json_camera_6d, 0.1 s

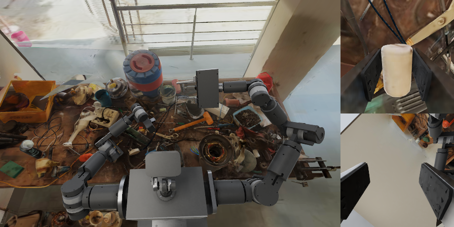R 43 -100 770, -98 3 21, 10 95 29, 55. L -135 102 1294, 21 45 87, 54 69 -49, 32. Camera 1226, -3 -53 -85
{"right": {"position": [0.043, -0.100, 0.770], "rotation": [0.191, -0.305, 0.933, 0.096, 0.952, 0.292], "gripper": 0.055}, "left": {"position": [-0.135, 0.102, 1.294], "rotation": [0.817, -0.569, 0.092, 0.535, 0.689, -0.488], "gripper": 0.032}}

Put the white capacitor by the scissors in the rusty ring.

{"right": {"position": [0.043, -0.100, 0.770], "rotation": [0.192, -0.304, 0.933, 0.096, 0.952, 0.291], "gripper": 0.056}, "left": {"position": [-0.160, 0.087, 1.268], "rotation": [0.787, -0.611, 0.084, 0.562, 0.656, -0.504], "gripper": 0.000}}
